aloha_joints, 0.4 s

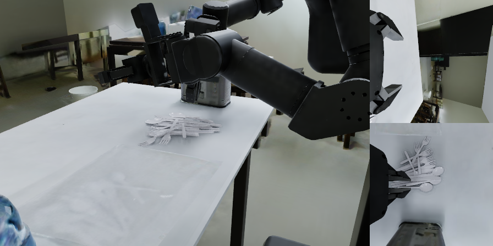R joints -61 -34 89 -106 -138 17 -78, 359 -41 86, 13 2 -99, 6 -100 -1, 19. L joints 19 10 2 -135 9 38 -5, 454 213 201, 94 -17 -30, -17 -99 1, 107. Camera -50 860 392, 40 -84 -37, -90 -44 0
[0.327, 0.170, 0.038, -2.356, 0.151, 0.670, -0.082, 1.00, -1.070, -0.592, 1.546, -1.853, -2.413, 0.298, -1.362, 0.18]

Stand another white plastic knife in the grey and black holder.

[0.327, 0.170, 0.038, -2.356, 0.151, 0.670, -0.082, 1.00, -1.135, -0.532, 1.613, -1.760, -2.496, 0.308, -1.327, 0.18]
